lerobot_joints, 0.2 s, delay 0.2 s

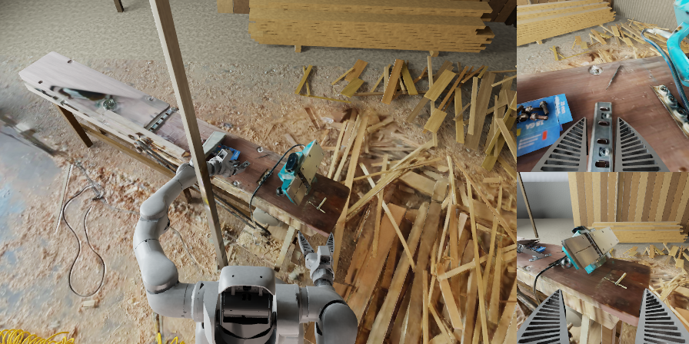R joints -128 4 7 -163 5 -18 5, 332 -262 152, 92 -2 -39, -2 -100 0, 119. L joints -17 33 88 -53 -67 18 -22, 758 71 18, 53 -54 -65, -70 -72 3, 43. Camera -161 -19 1346, 55 0 -83, 2 -100 2
{"right_j1.pos": -128.2, "right_j2.pos": 3.9, "right_j3.pos": 7.4, "right_j4.pos": -162.9, "right_j5.pos": 4.5, "right_j6.pos": -17.5, "right_j7.pos": 5.4, "right_grip.pos": 99, "left_j1.pos": -16.7, "left_j2.pos": 32.8, "left_j3.pos": 88.4, "left_j4.pos": -53.0, "left_j5.pos": -66.9, "left_j6.pos": 18.0, "left_j7.pos": -22.4, "left_grip.pos": 36}

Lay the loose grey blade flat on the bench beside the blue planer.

{"right_j1.pos": -128.2, "right_j2.pos": 3.9, "right_j3.pos": 7.4, "right_j4.pos": -162.9, "right_j5.pos": 4.5, "right_j6.pos": -17.5, "right_j7.pos": 5.4, "right_grip.pos": 99, "left_j1.pos": -16.8, "left_j2.pos": 33.0, "left_j3.pos": 88.3, "left_j4.pos": -53.3, "left_j5.pos": -67.1, "left_j6.pos": 18.2, "left_j7.pos": -22.2, "left_grip.pos": 0}
